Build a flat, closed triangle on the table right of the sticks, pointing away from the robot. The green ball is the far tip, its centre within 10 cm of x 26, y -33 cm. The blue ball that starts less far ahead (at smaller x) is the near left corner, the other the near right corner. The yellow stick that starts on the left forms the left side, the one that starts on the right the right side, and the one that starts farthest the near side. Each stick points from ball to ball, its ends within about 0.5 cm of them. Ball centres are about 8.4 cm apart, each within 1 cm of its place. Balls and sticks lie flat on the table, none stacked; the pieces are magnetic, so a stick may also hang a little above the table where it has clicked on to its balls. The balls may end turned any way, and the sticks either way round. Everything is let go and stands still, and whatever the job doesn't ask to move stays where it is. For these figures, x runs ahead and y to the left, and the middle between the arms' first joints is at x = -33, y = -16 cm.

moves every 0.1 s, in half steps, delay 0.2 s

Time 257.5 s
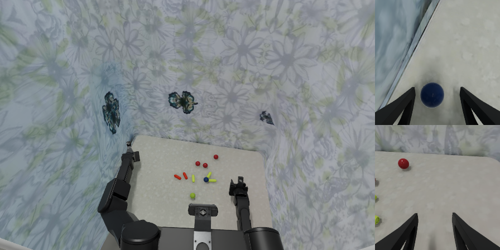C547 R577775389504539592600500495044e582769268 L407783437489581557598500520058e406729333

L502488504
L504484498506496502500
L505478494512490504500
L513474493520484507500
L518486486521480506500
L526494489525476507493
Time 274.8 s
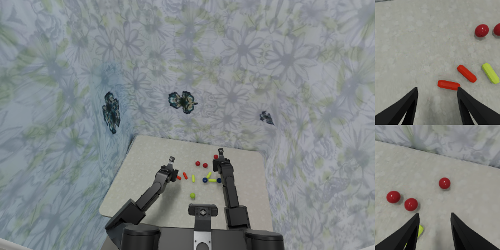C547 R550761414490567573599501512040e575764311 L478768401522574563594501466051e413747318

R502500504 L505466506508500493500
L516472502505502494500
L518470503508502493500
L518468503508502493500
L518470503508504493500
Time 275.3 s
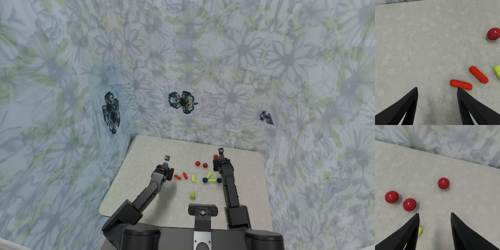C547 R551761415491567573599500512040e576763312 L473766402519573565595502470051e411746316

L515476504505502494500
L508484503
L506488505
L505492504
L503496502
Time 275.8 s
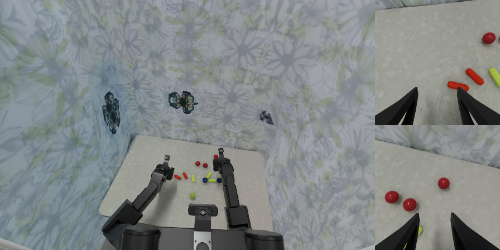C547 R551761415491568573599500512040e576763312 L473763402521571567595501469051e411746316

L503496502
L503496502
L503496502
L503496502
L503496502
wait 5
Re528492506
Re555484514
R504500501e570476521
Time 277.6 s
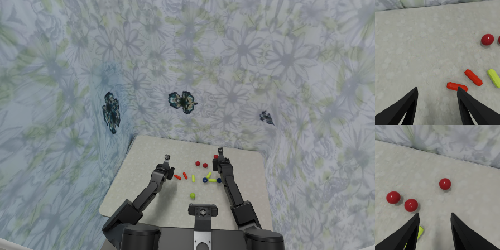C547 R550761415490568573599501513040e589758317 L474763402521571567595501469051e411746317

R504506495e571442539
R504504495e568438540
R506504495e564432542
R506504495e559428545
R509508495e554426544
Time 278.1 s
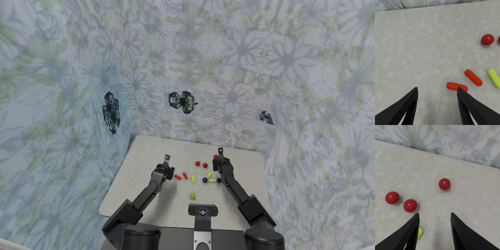C547 R550761416490568573599501513040e602748324 L474763402521571567595501469051e411746317

R509508495e547422547
R511508496e542420547
R512508497
R515508497498504496500
R511510496
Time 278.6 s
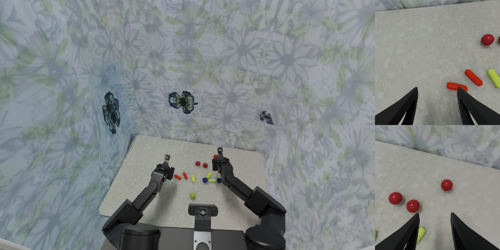C547 R549761416489567573599501514040e611735332 L474763402521571567595501469051e411746317

R507508498
R507500500
R504498501
hold
hold
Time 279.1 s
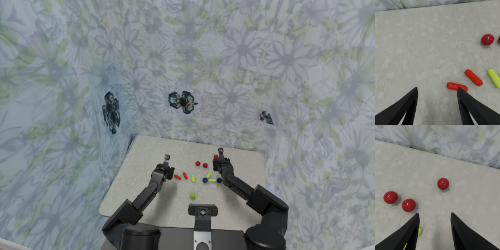C547 R551761415491568573599499512040e613732334 L474763402521571567595501469051e411746317

hold
hold
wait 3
R481506495494500501500
R463510489488502499500
R431514482477502497500
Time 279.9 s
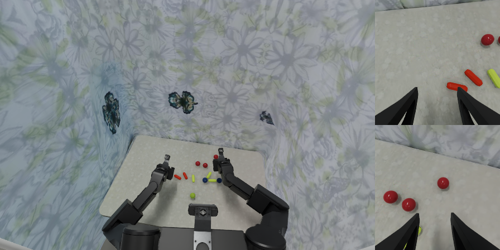C547 R551762415492568573599499512040e612731335 L474763402521571567595501469051e411746317

R401514477467500497500
R377514476461498498500
R386522478456502494500
R391530477455504493500
R394532477456504494500
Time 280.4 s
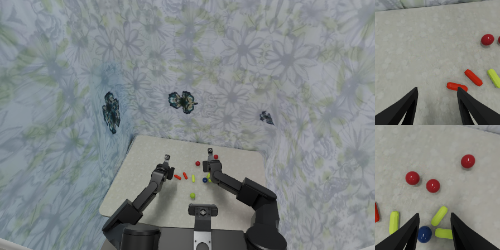C547 R533765407495586550600501509040e599728346 L474763402521571567595501469051e411746317

R425540480466504494500e414468543
R451548485475504496500e440474529
R485544496490502493500
R497546498495504496500
R499538494
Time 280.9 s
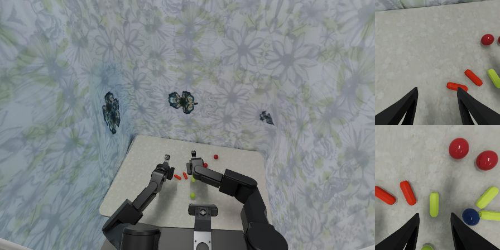C547 R513773401497597523600501509040e578722357 L474763402521571567595501469051e411746317

R498538486e494504498
R496528489e493498502
R502514497
R500498507
R498498506
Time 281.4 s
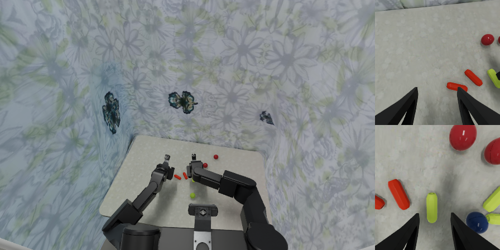C547 R513780399498598520600500508040e577723356 L474763402521571567595501469051e411746317

R498500506
R498500506
R501502506
hold
hold
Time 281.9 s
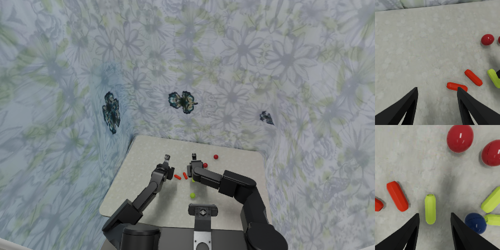C547 R514780400499598521600499507040e577723357 L474763402521571567595501469051e411746317

R496500499
R494498498
R494498498
hold
hold
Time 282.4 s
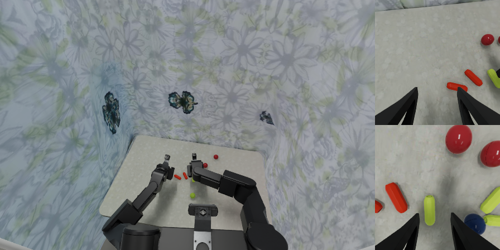C547 R514780400499598521600499507040e577723357 L474763402521571567595501469051e411746317

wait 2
R495516496
R489530491
R491542485
R495554476
R502548481
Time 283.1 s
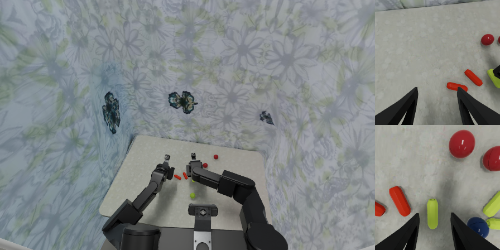C547 R512781401499597523600499507040e576724356 L474763402521571567595501469051e411746317

R503536487
R500526490
R500522487
R501518488e498502499
R500514490e500500500
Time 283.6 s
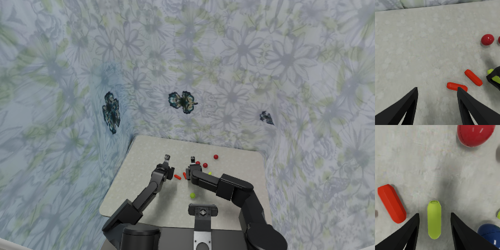C547 R512788399499597522600499507040e575728354 L474763402521571567595501469051e411746317

R503510492
R504508495
R504508495
R504508495
R504506498
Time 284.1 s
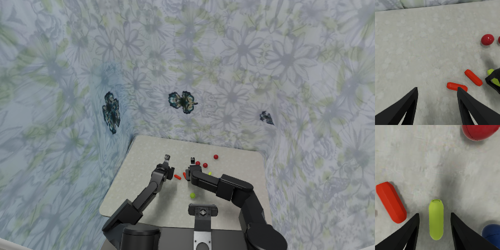C547 R512789398498598521600500507040e575728354 L474763402521571567595501469051e411746317

R504504498
R503502500
hold
R501500498500502500470
R501500498500502500470
R500500500500500500484
R500500500500500500494
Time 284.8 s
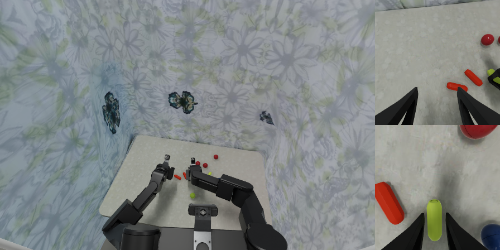C547 R512789398499598521600500506022e574728354 L474763402521571567595501469051e411746317

R500500500500500500494
R500500500500500500494
R500496500500500500504
R503490500
R500480500
R498472499
R493452502
R491434505
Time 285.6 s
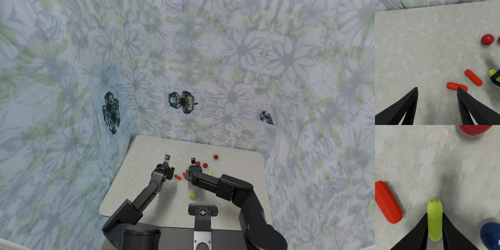C547 R513789398500598520600499505017e575727354 L474763402521571567595501469051e411746317

R524426521506486502500
R560428531506476502500
R610450541504472501500e617434502
R625466548506468502500e624436489
R626474549508470499500
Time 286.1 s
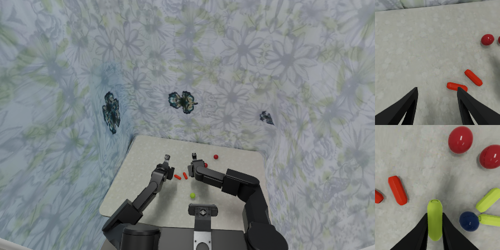C547 R518777400496598520598501518017e583719357 L474763402521571567595501469051e411746317

R614482539503472500500
R585500527503480500500
R567514524506490499500
R544528508
R528534496
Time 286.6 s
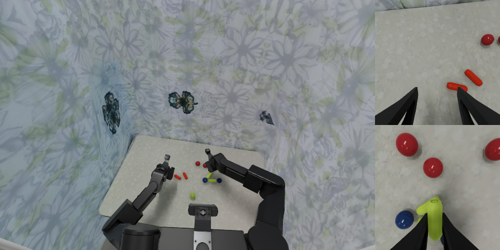C547 R542775408489597521590500544017e606709352 L474763402521571567595501469051e411746317

R514536488
R513532487
R511516496
R511508499
R511506499
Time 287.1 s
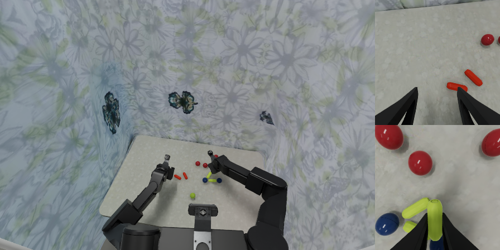C547 R545780408489597522590500545017e608711350 L474763402521571567595501469051e411746317

R511506499
R510506497
R511506499
R508506499
R506504499
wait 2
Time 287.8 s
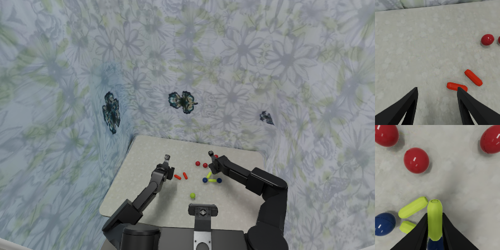C547 R547781408489597522590500544017e609711350 L474763402521571567595501469051e411746317

hold
R508514496
R516528492
R519536489
R516534489
R506522495
R502516497
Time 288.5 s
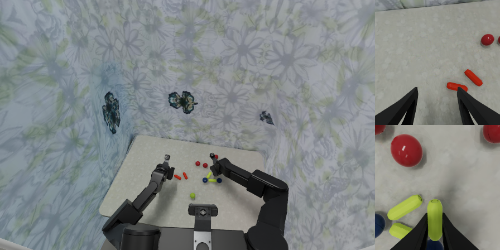C547 R549786407489597522590500544017e610713348 L474763402521571567595501469051e411746317

R504512498
R501508498
R500504497
hold
hold
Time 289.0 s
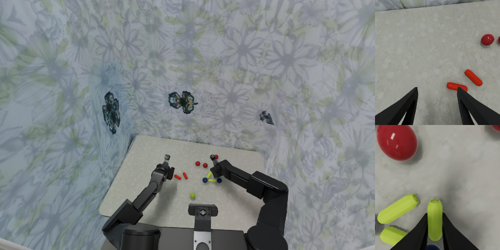C547 R550789406489597522590500544017e610715348 L474763402521571567595501469051e411746317

hold
R498500493
R496500489
R497500485
R496502482
R493502482
R491504485
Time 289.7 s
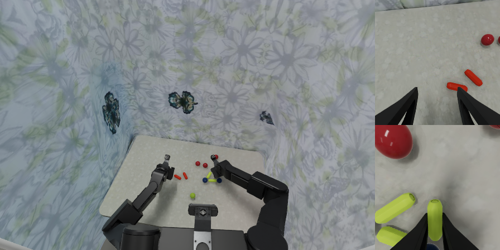C547 R551789405490597523590499543017e610715347 L474763402521571567595501469051e411746317

R491504488
R491502488
R491502488
R491504488
R493502492
R495502494
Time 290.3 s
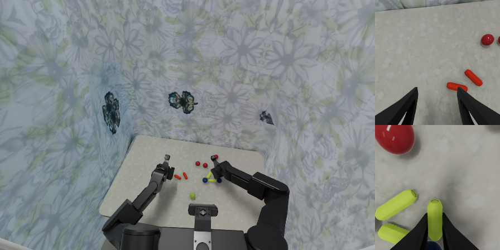C547 R551789404490597523590499543017e611715347 L474763402521571567595501469051e411746317

R496502495
R497502498
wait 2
R497500498
R495500496
R494500495
R492498494
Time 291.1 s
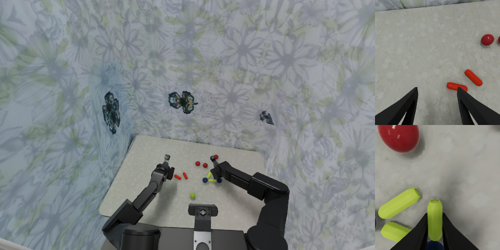C547 R550789404490597523590499543017e611715347 L474763402521571567595501469051e411746317

R491500495
R492500497
R496500499
hold
hold
R496500499
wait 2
R500500500500500500521
R500500500500500500521
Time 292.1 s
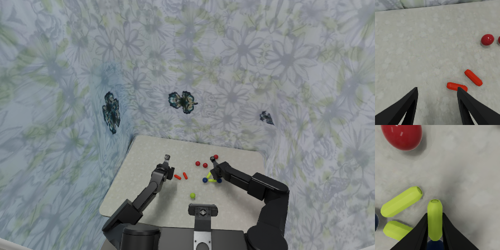C547 R550789403490597522590499543017e611715347 L474763402521571567595501469051e411746317

R500496503500500500514
R498496503
R499494504
R499494504
R499494504
R501492508
R505488514
R505476516
R507466518
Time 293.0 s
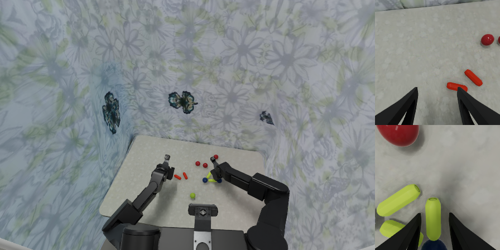C547 R550790402491597522590499543036e611715347 L474763402521571567595501469051e411746317

R506446512
R503422512505502504500
R477410487511500506524
R454414462514500505524
R411430429514492508514
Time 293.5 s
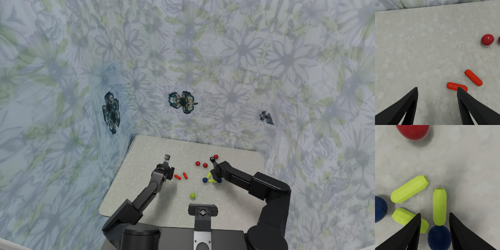C547 R550785399492598519590500543041e612714347 L474763402521571567595501469051e411746317

R392446414515492509500
R384462401511490509500
R371472389507488510500
R380470397509490512500
R390470403508490509500
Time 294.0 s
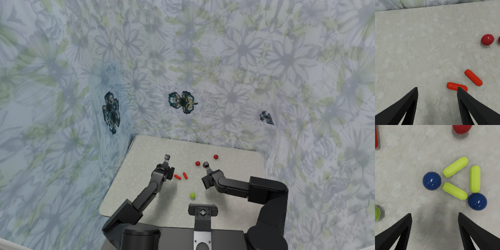C547 R533774382490595529592497540060e607716348 L474763402521571567595501469051e411746317

R412492430507490508500
R429512458505490506500
R468526496
R489532514
R498524529
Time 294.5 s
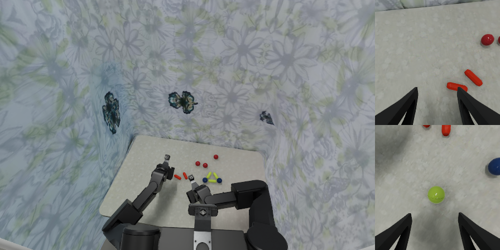C547 R512773363482593533589501546060e590723353 L474763402521571567595501469051e411746317

R501516526501506498500
R501502526
R499496522
R498492519
R497492518
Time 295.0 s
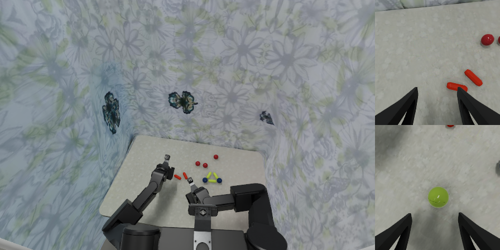C547 R511779363483593533589500546060e589727351 L474763402521571567595501469051e411746317

R497492518
R496494515
R497494510
R498494506
R499496504
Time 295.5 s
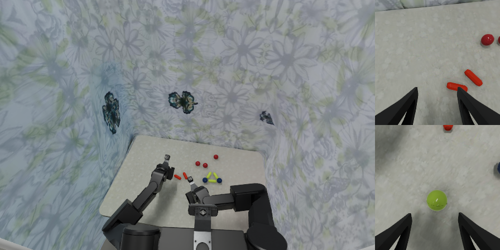C547 R511779365484593533589500545060e589727351 L474763402521571567595501469051e411746317

R499496504
R499496504
R500496503
R500498503
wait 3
R498516509
R495534516
R499546514
R499552502
